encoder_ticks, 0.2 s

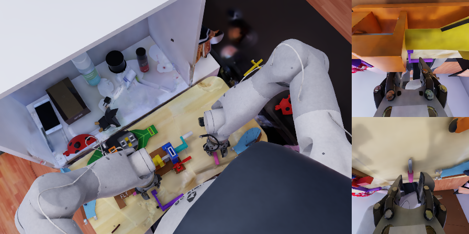R joints -7 -54 -60 -98 83 31 5, 213 -208 9, -24 11 -97, -40 -92 0, 41. L joints 12 -87 50 -83 -75 35 -18, 235 76 40, -25 2 -97, -4 -100 -1, 42. Camera 131 39 1150, 25 -17 -95, -57 -82 0
1966,1430,1360,928,2993,2399,2104,41,2186,1056,2621,1101,1193,2447,1840,42

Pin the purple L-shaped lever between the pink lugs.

1951,1423,1362,942,2993,2392,2103,41,2186,1056,2621,1101,1193,2447,1840,42
